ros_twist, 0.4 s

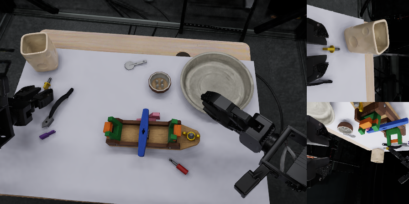R 415 -92 203, 62 75 -24, 5 27 96, 26. L 485 402 52, 79 -10 -61, -12 -99 1, 22. Camera 155 21 759, 41 3 -91, 7 -100 0

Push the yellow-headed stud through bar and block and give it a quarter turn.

right_twist: {linear: {x: 0.000, y: 0.000, z: 0.000}, angular: {x: 0.00, y: 0.00, z: 0.00}}
right_gripper: {position: 0.025}
left_twist: {linear: {x: 0.011, y: -0.002, z: -0.009}, angular: {x: 0.00, y: 0.00, z: 0.00}}
left_gripper: {position: 0.022}
